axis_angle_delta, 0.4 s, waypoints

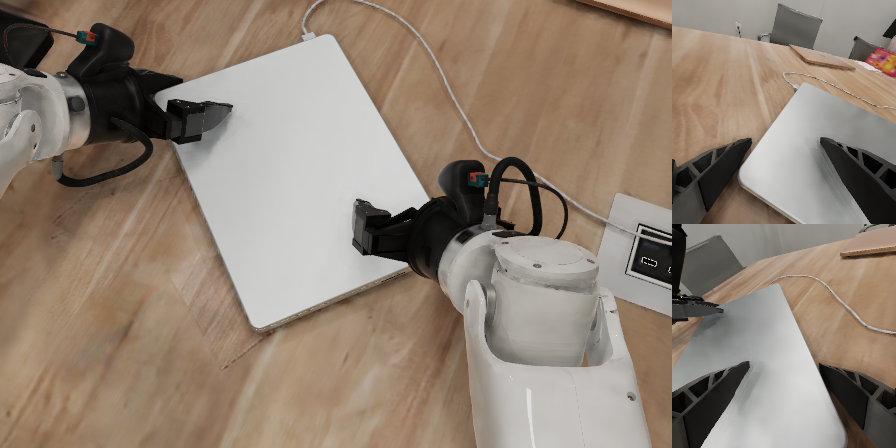R 590 71 22, 51 62 -60, 58 -76 -29, 81. L 632 331 20, 75 -40 -53, -29 -91 28, 81. Camera 178 -42 759, 44 20 -88, 41 -91 0

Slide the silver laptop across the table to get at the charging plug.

right position: -2.3 -0.3 0.0; rotation: -0.17 0.34 0.92 3.4; gripper: 8.1
left position: -3.7 -1.3 -0.4; rotation: -0.03 0.18 -0.98 8.7
